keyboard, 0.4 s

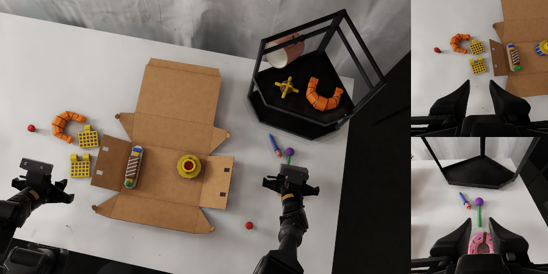R 258 1222 240, 13 66 74, 99 0 -17, 37. L -416 1110 193, 14 86 48, 96 0 -28, 43. Camera 1272, 0 96 28, 100 0 0

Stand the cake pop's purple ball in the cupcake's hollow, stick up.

R> d4 f15 w17 x1 L> x1
